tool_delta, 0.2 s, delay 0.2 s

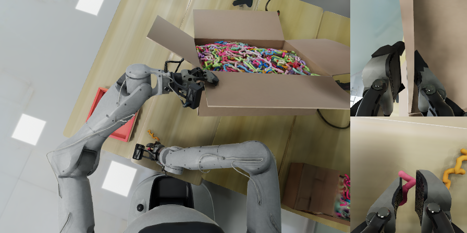R -117 1066 20, -54 82 20, 24 -8 97, 13. L 136 652 229, 99 12 6, -5 77 -63, 6. Camera 1123, 1 99 17, 100 -1 0

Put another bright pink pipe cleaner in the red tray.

R505494505501499490487 L500500500500500500494
